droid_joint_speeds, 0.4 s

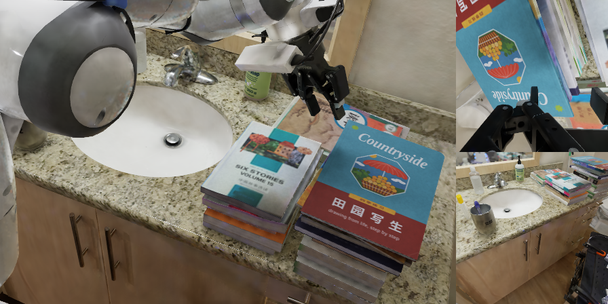R joints -24 15 -17 -99 -30 117 26, 508 429 249, 45 -27 -85, -45 76 -48, 60. Camera 210 -266 813, 13 72 -68, 99 -10 8

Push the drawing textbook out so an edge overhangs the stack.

[-0.23, 0.17, -0.02, 0.29, 0.37, 0.05, -0.15, 0.32]
